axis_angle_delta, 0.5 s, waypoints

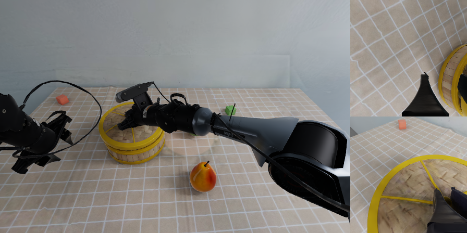R 443 169 134, 59 63 -51, 72 -69 -1, 16. L 297 321 140, 40 4 -91, 82 -46 34, 40. Camera 12 33 502, 75 -2 -66, -2 -100 2

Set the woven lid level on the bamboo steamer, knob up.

right position: -0.1 -0.1 -2.1; rotation: -0.62 0.68 -0.38 0.8; gripper: 0.0
left position: 0.0 0.0 0.0; rotation: 0.06 -0.98 -0.17 0.1; gripper: 4.1
